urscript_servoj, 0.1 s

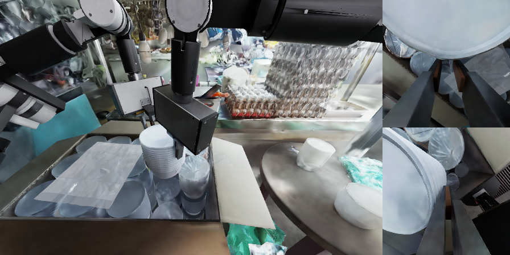R joints 45 106 -4 -65 130 87 127, 379 31 197, 11 10 -99, -71 -68 -15, 0. L joints -30 88 -12 -73 -125 105 55, 488 135 197, -11 -11 -99, -69 72 0, 17. Torso joints 372. Base. Camera 128 -2 450, 83 0 -55, 0 -100 0
servoj([0.7870, 1.8475, -0.0621, -1.1350, 2.2765, 1.5223, 2.2235]) # right
rq_move(255) # right
servoj([-0.5318, 1.5314, -0.2085, -1.2747, -2.1778, 1.8300, 0.9628]) # left
rq_move(197) # left
set_torso([0.372])
set_base([0.000, 0.000, 0.0000])

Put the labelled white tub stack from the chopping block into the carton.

rq_move(201) # left
set_base([0.001, 0.010, 0.0000])
